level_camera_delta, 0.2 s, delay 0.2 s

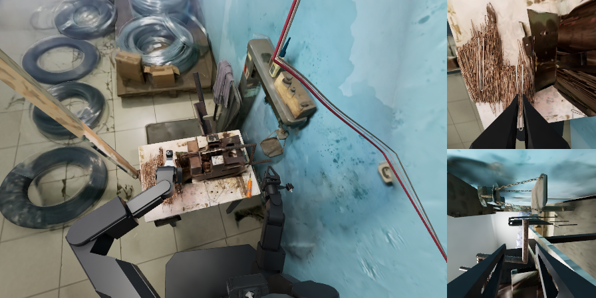R 334 891 355, 0 15 99, 3 99 -15, 49. L -127 888 302, -2 96 27, 100 0 8, 7. Base. Camera 982, 11 88 46, 99 -12 0

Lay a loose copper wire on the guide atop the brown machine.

R500500500500500500501 L502405501500501499496 B500500500
